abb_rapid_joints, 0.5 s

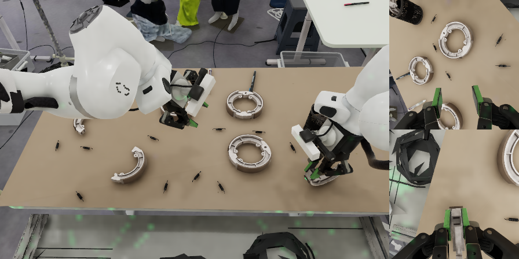R joints 42 -45 -30 -166 -6 125 -84, 277 -285 82, -10 24 -97, 94 35 -1, 14. L joints -38 -17 -7 -142 -32 152 104, 373 3 193, 19 -51 -84, -77 45 -45, 47. Camera -124 -6 705, 66 2 -75, 1 -100 -2
T_ROB_R: MoveAbsJ [42.0,-44.5,-30.4,-166.0,-6.2,125.1,-83.6], vmax, fine, tool0;
T_ROB_R: g_MoveTo 13.7;
T_ROB_L: MoveAbsJ [-38.3,-17.2,-6.7,-142.0,-31.7,152.2,104.3], vmax, fine, tool0;
T_ROB_L: g_MoveTo 46.6;

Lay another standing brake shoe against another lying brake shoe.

T_ROB_R: MoveAbsJ [51.9,-27.0,-33.6,-148.1,13.0,118.8,-71.6], vmax, fine, tool0;
T_ROB_R: g_MoveTo 0.1;
T_ROB_L: g_MoveTo 47.1;
